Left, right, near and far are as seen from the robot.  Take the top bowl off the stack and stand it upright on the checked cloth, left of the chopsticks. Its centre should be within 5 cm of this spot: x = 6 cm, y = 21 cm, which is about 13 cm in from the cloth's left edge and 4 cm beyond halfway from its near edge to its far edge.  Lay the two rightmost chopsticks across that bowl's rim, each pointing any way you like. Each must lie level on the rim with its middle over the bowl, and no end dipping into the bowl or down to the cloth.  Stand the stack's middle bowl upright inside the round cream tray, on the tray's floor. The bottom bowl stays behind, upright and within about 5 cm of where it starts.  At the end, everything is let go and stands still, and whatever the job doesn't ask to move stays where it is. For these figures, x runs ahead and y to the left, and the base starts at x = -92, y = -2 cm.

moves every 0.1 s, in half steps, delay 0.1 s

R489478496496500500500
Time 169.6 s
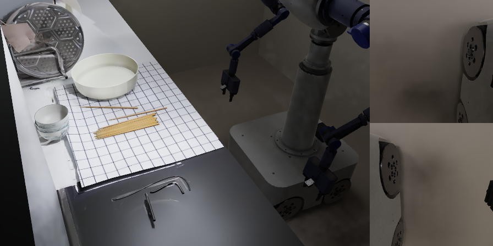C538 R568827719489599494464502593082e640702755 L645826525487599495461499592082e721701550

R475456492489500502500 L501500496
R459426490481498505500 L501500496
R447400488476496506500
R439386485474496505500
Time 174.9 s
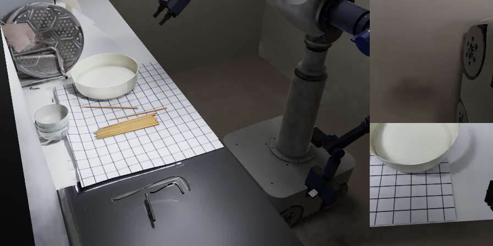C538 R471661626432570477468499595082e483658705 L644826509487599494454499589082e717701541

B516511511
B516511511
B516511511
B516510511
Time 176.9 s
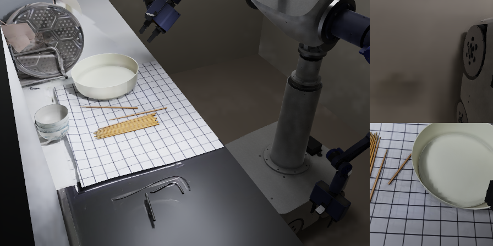C538 R460661586435570470458499591082e464658665 L644826487488599493445499583082e714701527

B516510511
B516510511
B516510511
B516510512
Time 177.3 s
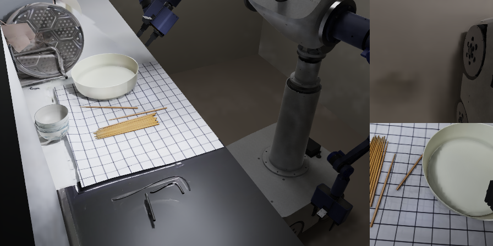C538 R458661578436570469456499590082e461658657 L645826483488599493443499582082e714701524

B516511512
B517511511
B517511511
B517510511
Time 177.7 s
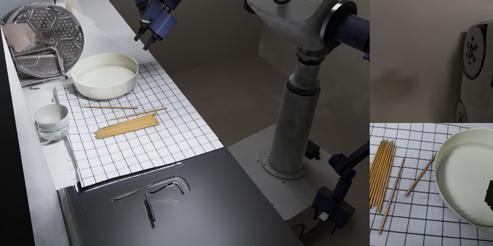C538 R457661570437570467454499589082e457658649 L645826479488599492441499581082e713701522

B516510511
B516510511
B516510511
B512508508
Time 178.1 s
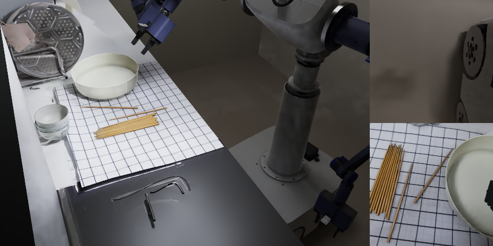C538 R456661561437570466452499588082e455658641 L646826475489599492440499580082e713701519

B508505505
B504502503
hold
hold
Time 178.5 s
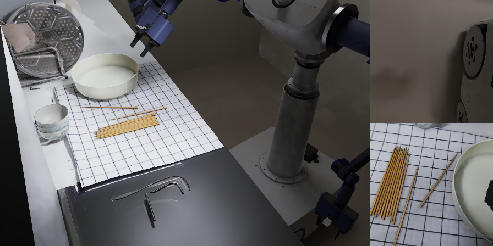C538 R455661558438570466451499587082e453658638 L646826473489599492439499579082e713701518

hold
R479506492498498499500
R460512483498498496500
R433522476496498495490
R409530465495496494490e502514548
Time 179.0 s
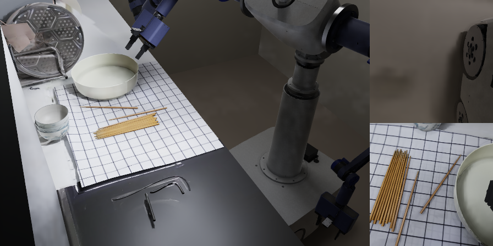C538 R449662555439571463450502586079e453659641 L646826473489599492439499579082e713701518

R400534461495498494488
R400534461495498494492
R400534461495496494490
R398534460495496494492
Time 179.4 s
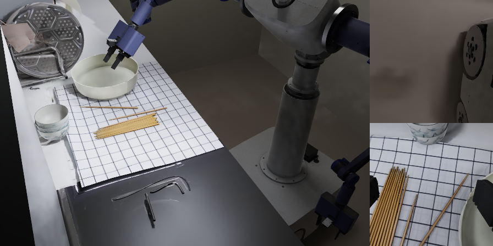C538 R425670545444572458447508584060e454663648 L646826473489599492439499579082e713701518

R398534460493496492489e511524485
R396532459493496492492e511524475
R399534458493496492490
R400532457493496492492
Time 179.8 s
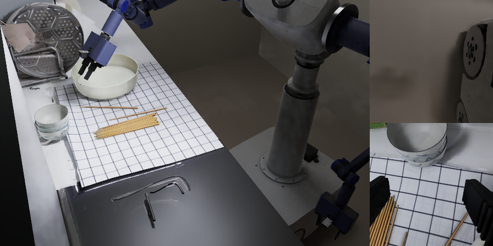C538 R404677538449573454445513583047e455666646 L646826473489599492439499579082e713701518

R404530459495496494490
R410528461494496495493
R435520470495498496494e506498455
R460512480498500496500e504498464
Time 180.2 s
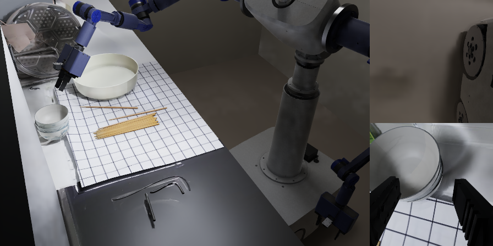C538 R382684529454573450443519580034e456665637 L646826473489599492439499579082e713701518

R483506490
R497502498
hold
hold
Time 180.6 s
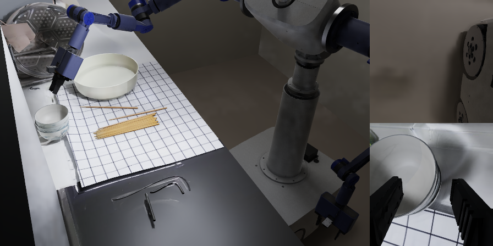C538 R380685528455573450444520580032e456665632 L646826473489599492439499579082e713701518

R487512491
R473526483
R467538478
R463542476499498502500
R477538481
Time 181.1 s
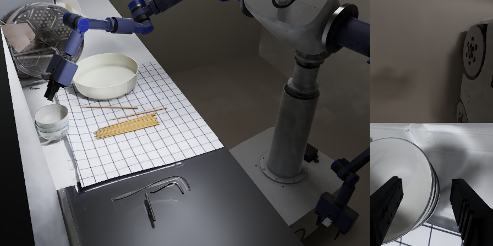C538 R373692523455573449443520579032e457664628 L646826473489599492439499579082e713701518

R492530487
R499526492
R502524494
R501514496500500500468
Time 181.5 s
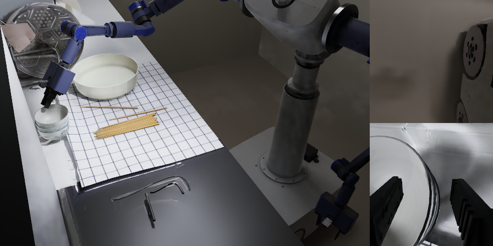C538 R372697521454572448443521579032e458665625 L646826473489599492439499579082e713701518

R501504498500500500468
R500500500500500500482
hold
hold
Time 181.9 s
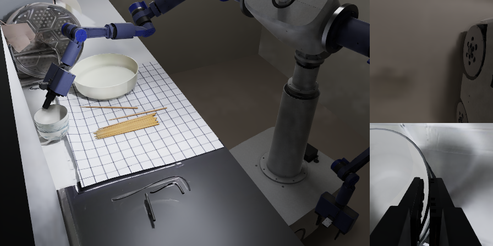C538 R372698521454572448443521579004e459665625 L646826473489599492439499579082e713701518

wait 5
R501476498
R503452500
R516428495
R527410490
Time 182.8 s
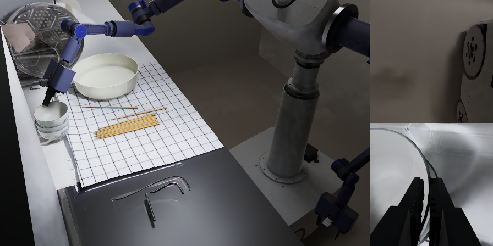C538 R374689520455573448443521579000e458664625 L646826473489599492439499579082e713701518

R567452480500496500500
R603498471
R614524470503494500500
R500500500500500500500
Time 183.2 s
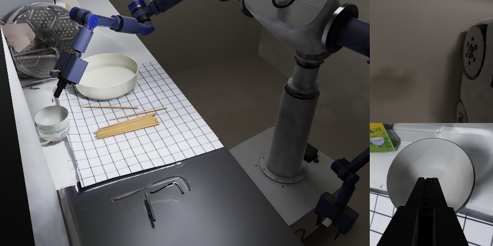C538 R392683515456572447441521578000e458664626 L646826473489599492439499579082e713701518

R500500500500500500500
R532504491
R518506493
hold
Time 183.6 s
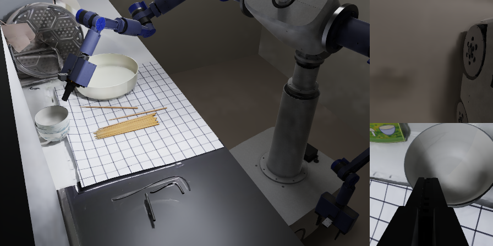C538 R394684514457573447440521577000e459666625 L646826473489599492439499579082e713701518

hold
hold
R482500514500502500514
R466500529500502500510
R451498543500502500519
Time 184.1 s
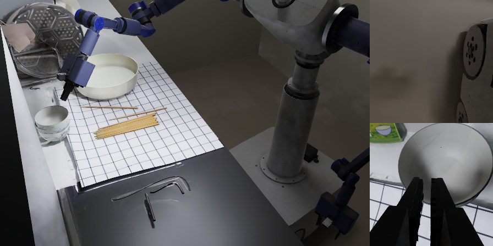C538 R390685517456573447441521578012e458666627 L646826473489599492439499579082e713701518

R439498552500504500513
R448498544500504500513
R462498532500504500508
R481500516
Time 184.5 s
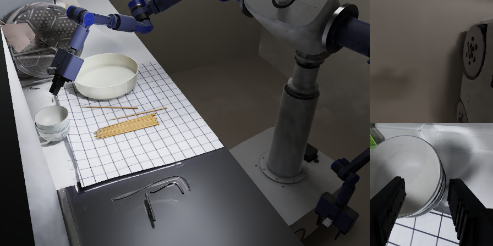C538 R379684526455573449443521580031e456664631 L646826473489599492439499579082e713701518

R496500502
hold
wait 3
R490516490
R481530479
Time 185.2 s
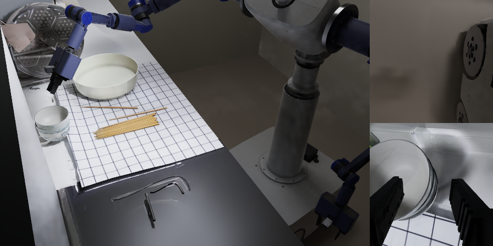C538 R377685527454573449444521580031e456664630 L646826473489599492439499579082e713701518

R477540471
R475546467
R485540477
R495530486500498500500
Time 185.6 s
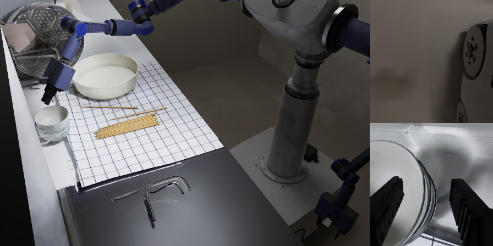C538 R372695521455573449444521580031e458664625 L646826473489599492439499579082e713701518

R499528492
R500524493
R501514496500500500468
R500504500500500500468
